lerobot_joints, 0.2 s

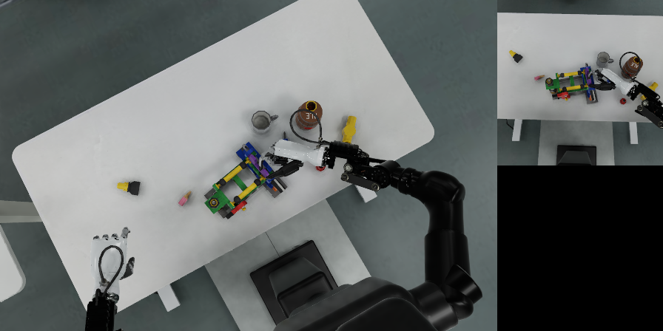R joints 47 -25 13 65 -55 -3 26, 423 -43 122, -20 97 9, 98 20 1, 22, tips -67 135 178, -67 173 195, -65 125 143, -84 131 131, -103 137 120. L joints -118 84 40 -95 84 -8 -15, 417 345 254, 4 -38 -93, 92 -35 18, 62, tips 38 100 195, 39 191 208, 45 124 155, 66 127 146, 87 134 139. Camera 343 54 1395, 9 -5 -99, -48 -88 0
{"right_j1.pos": 47.0, "right_j2.pos": -25.4, "right_j3.pos": 12.7, "right_j4.pos": 64.8, "right_j5.pos": -55.3, "right_j6.pos": -2.8, "right_j7.pos": 25.9, "right_grip.pos": 25, "right_thumb_x.pos": -66.8, "right_thumb_y.pos": 134.6, "right_thumb_z.pos": 178.4, "right_index_x.pos": -67.4, "right_index_y.pos": 172.5, "right_index_z.pos": 195.0, "right_middle_x.pos": -65.3, "right_middle_y.pos": 125.0, "right_middle_z.pos": 142.6, "right_ring_x.pos": -83.9, "right_ring_y.pos": 131.1, "right_ring_z.pos": 130.7, "right_little_x.pos": -102.6, "right_little_y.pos": 137.3, "right_little_z.pos": 119.6, "left_j1.pos": -118.3, "left_j2.pos": 83.6, "left_j3.pos": 40.2, "left_j4.pos": -94.6, "left_j5.pos": 83.9, "left_j6.pos": -8.2, "left_j7.pos": -14.7, "left_grip.pos": 65, "left_thumb_x.pos": 37.5, "left_thumb_y.pos": 100.3, "left_thumb_z.pos": 195.0, "left_index_x.pos": 39.0, "left_index_y.pos": 191.5, "left_index_z.pos": 208.2, "left_middle_x.pos": 45.5, "left_middle_y.pos": 124.2, "left_middle_z.pos": 154.6, "left_ring_x.pos": 66.3, "left_ring_y.pos": 127.2, "left_ring_z.pos": 145.6, "left_little_x.pos": 86.8, "left_little_y.pos": 133.9, "left_little_z.pos": 139.3}

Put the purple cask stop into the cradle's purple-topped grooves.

{"right_j1.pos": 46.7, "right_j2.pos": -24.9, "right_j3.pos": 12.6, "right_j4.pos": 64.1, "right_j5.pos": -55.5, "right_j6.pos": -2.9, "right_j7.pos": 26.3, "right_grip.pos": 0, "right_thumb_x.pos": -66.8, "right_thumb_y.pos": 134.3, "right_thumb_z.pos": 178.6, "right_index_x.pos": -67.4, "right_index_y.pos": 172.4, "right_index_z.pos": 195.0, "right_middle_x.pos": -65.3, "right_middle_y.pos": 125.0, "right_middle_z.pos": 142.6, "right_ring_x.pos": -83.9, "right_ring_y.pos": 131.1, "right_ring_z.pos": 130.7, "right_little_x.pos": -102.6, "right_little_y.pos": 137.3, "right_little_z.pos": 119.6, "left_j1.pos": -118.3, "left_j2.pos": 83.6, "left_j3.pos": 40.2, "left_j4.pos": -94.6, "left_j5.pos": 83.9, "left_j6.pos": -8.2, "left_j7.pos": -14.7, "left_grip.pos": 71, "left_thumb_x.pos": 37.6, "left_thumb_y.pos": 100.7, "left_thumb_z.pos": 195.0, "left_index_x.pos": 39.1, "left_index_y.pos": 190.8, "left_index_z.pos": 208.3, "left_middle_x.pos": 45.5, "left_middle_y.pos": 124.2, "left_middle_z.pos": 154.5, "left_ring_x.pos": 66.3, "left_ring_y.pos": 127.2, "left_ring_z.pos": 145.6, "left_little_x.pos": 86.8, "left_little_y.pos": 133.9, "left_little_z.pos": 139.2}
